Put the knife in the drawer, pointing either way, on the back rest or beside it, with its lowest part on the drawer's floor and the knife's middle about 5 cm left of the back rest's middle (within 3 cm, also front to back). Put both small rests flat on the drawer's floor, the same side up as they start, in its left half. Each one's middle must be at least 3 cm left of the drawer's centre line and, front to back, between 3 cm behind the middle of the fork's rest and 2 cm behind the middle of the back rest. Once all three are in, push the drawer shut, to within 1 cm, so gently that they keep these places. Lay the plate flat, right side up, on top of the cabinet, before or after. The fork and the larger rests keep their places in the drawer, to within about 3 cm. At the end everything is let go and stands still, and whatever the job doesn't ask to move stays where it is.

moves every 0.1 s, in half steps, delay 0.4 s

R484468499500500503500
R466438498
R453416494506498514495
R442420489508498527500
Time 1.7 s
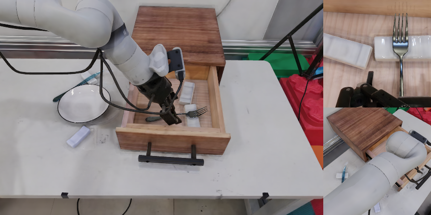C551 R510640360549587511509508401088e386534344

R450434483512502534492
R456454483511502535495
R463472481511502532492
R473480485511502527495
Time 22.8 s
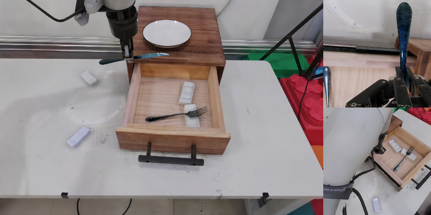C551 R475614392502597523495477597011e400530343

R571516495507524498490
R566528494507524498490
R562536495507522498490
R552548494506522500490
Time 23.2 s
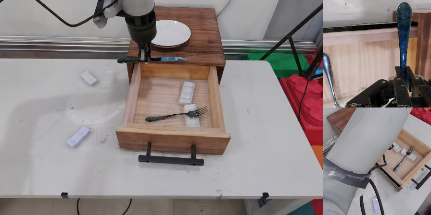C551 R490615391508596528510471595011e406531344

R544556497504520498490
R530564498504518498490
R518568501504514498490
R507544501501508499490
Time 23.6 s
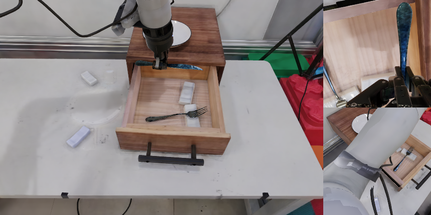C551 R501622391514594531525467591011e410534346

R500540503501504499490
R500540506501504499490
R499546501500506500490
R499528501
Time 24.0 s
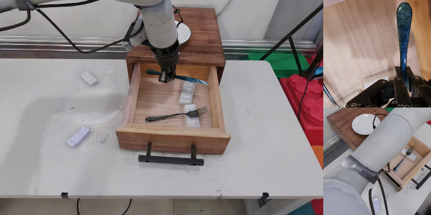C551 R505633390517593531532465588011e410539349

R499520501
R499520501501502499490
R497522500
R496518502
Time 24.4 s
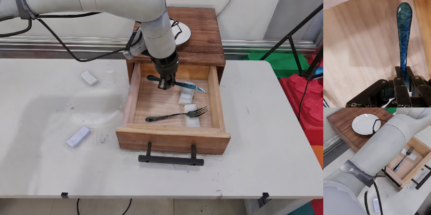C551 R505640391518593532535464587011e409543351

R497514503
R499514501500502500490
R499514501
R499514501
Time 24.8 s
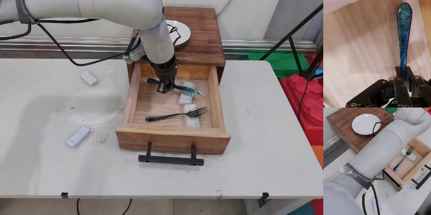C551 R505643391519593532535463586011e408544352

R499510501
R500506500
hold
hold
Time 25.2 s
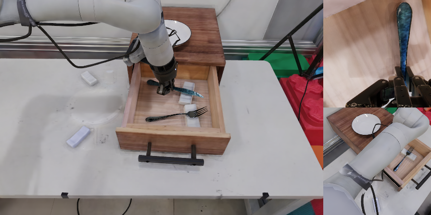C551 R505646391520593532536463586011e408546352

hold
R499500501500502500514
R499500501500502500514
R500500500500500500512
hold
